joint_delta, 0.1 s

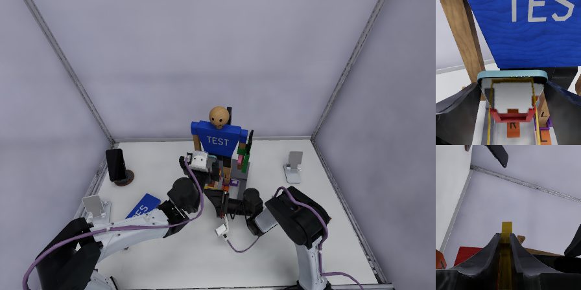R joints 31 118 39 76 -49 -111, 335 21 130, 17 99 -3, -32 8 94, 12. L joints -49 92 53 48 -34 5, 386 16 279, 96 -24 13, -24 -97 -1, 70. Camera -79 -18 836, 69 -1 -72, -2 -100 0

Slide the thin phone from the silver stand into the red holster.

R497501502497497500488 L505526491518504489458
